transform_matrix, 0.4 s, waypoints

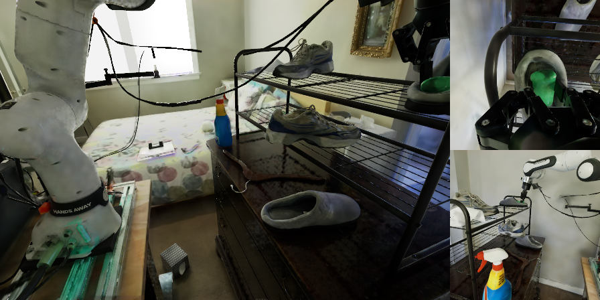R 699 -277 368, 27 -6 -96, -13 99 -10, 40. Camera 266 -548 440, 20 88 -43, 97 -25 -6
matrix: -0.954 -0.135 0.269 0.699 -0.155 0.986 -0.057 -0.277 -0.258 -0.096 -0.961 0.368; gripper: 0.040

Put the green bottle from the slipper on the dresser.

matrix: -0.954 -0.134 0.268 0.697 -0.155 0.986 -0.061 -0.276 -0.256 -0.100 -0.962 0.370; gripper: 0.000
